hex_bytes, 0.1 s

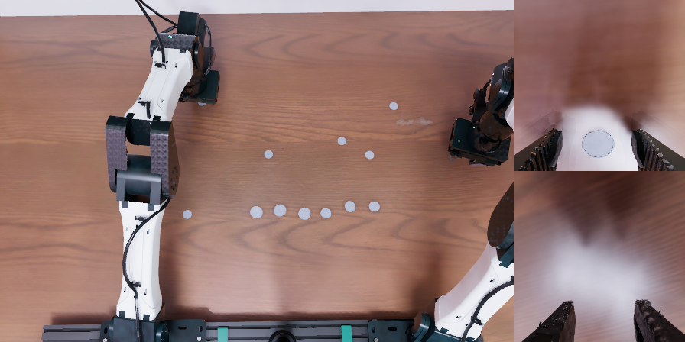R 396 851 327, 0 100 -2, 95 0 -32, 38. L -163 892 502, 2 99 16, 99 0 -12, 37. Camera 906, -4 94 33, 100 4 0

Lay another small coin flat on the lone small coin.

8008008008008008009988008008007FB7F9800A24
